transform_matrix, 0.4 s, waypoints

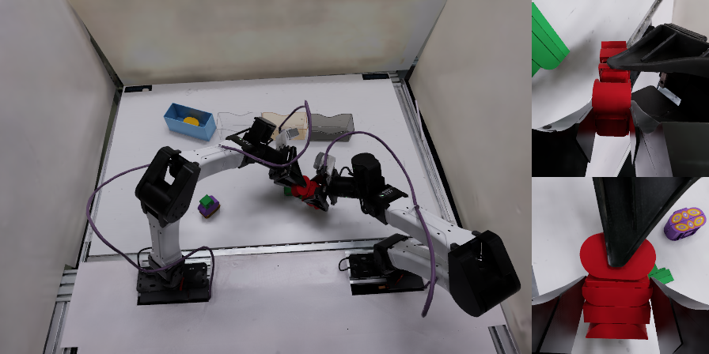R 209 -108 113, 35 84 -40, 93 -38 2, 63. L 230 -77 123, -18 -83 -52, -22 -48 85, 32. Camera -191 27 936, 48 -1 -88, -5 -100 -2
right matrix: 0.134 0.925 0.354 0.209 0.381 -0.378 0.843 -0.108 0.915 0.022 -0.404 0.113; gripper: 0.063
left matrix: 0.958 -0.217 -0.185 0.230 -0.270 -0.482 -0.834 -0.077 0.092 0.849 -0.520 0.123; gripper: 0.032

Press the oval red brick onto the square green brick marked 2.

right matrix: 0.263 0.903 0.340 0.201 0.490 -0.429 0.759 -0.132 0.831 -0.033 -0.555 0.083; gripper: 0.048
left matrix: 0.932 -0.346 -0.112 0.247 -0.313 -0.607 -0.730 -0.005 0.185 0.716 -0.674 0.142; gripper: 0.016
